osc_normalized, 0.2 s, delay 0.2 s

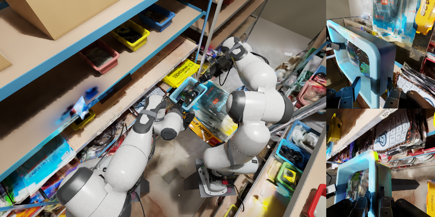R 505 -239 332, -22 75 -62, 49 -47 -74, 17. L 367 -100 333, 76 -26 -60, -44 46 -77, 49. Camera -118 21 1198, 46 -2 -89, -6 -100 -1

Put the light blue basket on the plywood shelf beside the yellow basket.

[0.002, -0.002, -0.002, 0.000, 0.000, 0.000, 1.00, 0.003, 0.003, -0.002, -0.004, 0.000, -0.003, 0.99]
